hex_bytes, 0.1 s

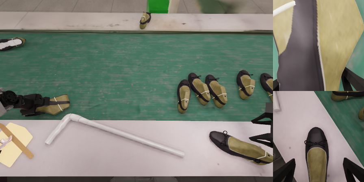R 440 492 153, -43 88 22, 54 5 84, 73. L -523 688 340, 11 95 28, 14 27 -95, 66. Base. Head 0 57. Camera 674, 1 84 55, 100 -1 0

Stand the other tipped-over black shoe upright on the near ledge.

8008008008008008002DE7F77CF7D18197FF7FCB85800800800800800
